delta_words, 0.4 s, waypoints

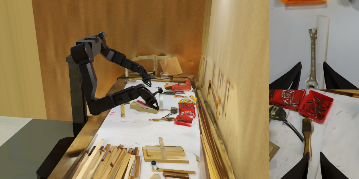R 149 701 1563, 61 79 4, 8 -1 -100, 21. L 145 788 2275, 51 86 -6, -10 0 -99, 41. Camera 807, 0 34 94, 100 0 0

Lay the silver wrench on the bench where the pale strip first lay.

R near 1 ccw 1 open 1 L up 25 tipaway 0 open 1
